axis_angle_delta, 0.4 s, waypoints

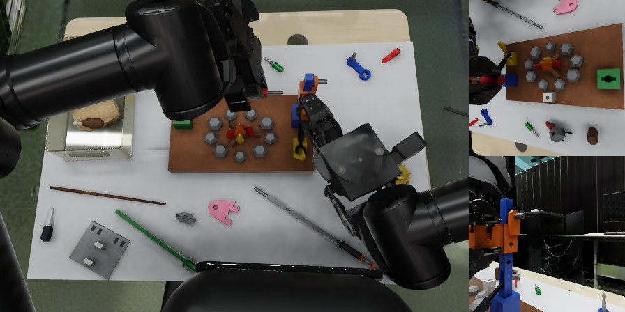R 423 -74 162, 88 48 -1, 0 -1 -100, 33. L 450 13 172, 0 -32 -95, 100 -4 1, 14. Camera 137 8 821, 29 6 -96, 1 -100 -6

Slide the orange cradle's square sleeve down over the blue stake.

right position: 0.0 0.0 0.0; rotation: 0.36 -0.06 0.93 0.1; gripper: 3.2
left position: 0.2 -2.1 -1.5; rotation: 0.83 0.08 0.55 3.8; gripper: 0.0
